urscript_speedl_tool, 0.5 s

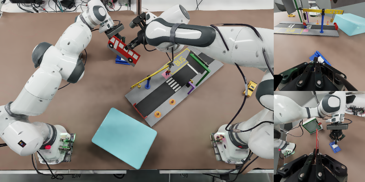R -55 745 521, -68 73 4, 46 38 80, 4. L -107 968 644, 48 69 -55, -74 -1 -67, 0. Camera 1045, -1 94 34, 100 1 0

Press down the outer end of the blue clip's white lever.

speedl(in_tool([-0.028, 0.075, 0.102, -0.08, -0.23, -0.37]), a=5) # right
rq_move(255) # right
speedl(in_tool([-0.001, 0.000, -0.001, 0.00, 0.00, 0.00]), a=5) # left
rq_move(254) # left
